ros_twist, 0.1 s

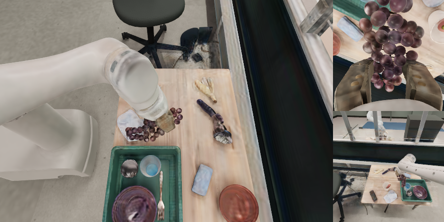R 553 -126 270, 31 1 -95, -37 92 -11, 79. Camera 535 -361 792, 4 45 -89, 100 -7 1

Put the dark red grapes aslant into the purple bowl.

twist: {linear: {x: -0.053, y: -0.263, z: -0.024}, angular: {x: 0.10, y: -0.24, z: -0.39}}
gripper: {position: 0.039}
